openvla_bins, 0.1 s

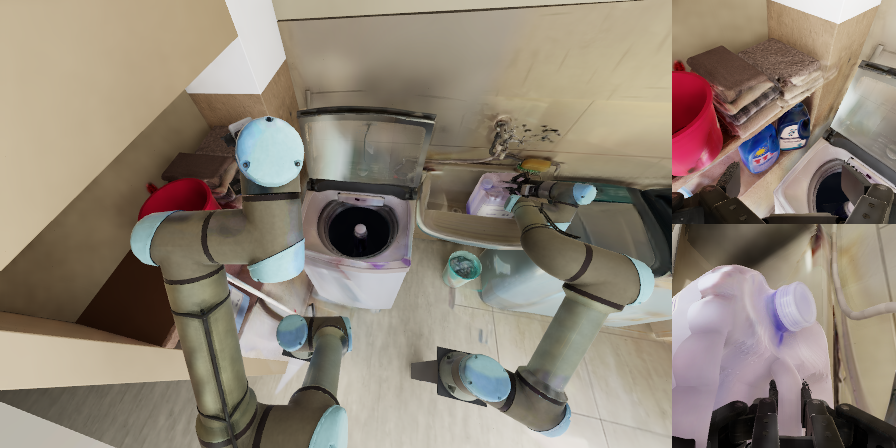R 842 -194 1148, -27 -28 92, -2 -95 -30, 20. L -170 -112 553, -31 -11 94, 83 -51 22, 88. Camera 1073, -10 -53 -84

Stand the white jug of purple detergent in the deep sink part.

130 128 135 123 127 129 1 128 128 128 128 128 128 255
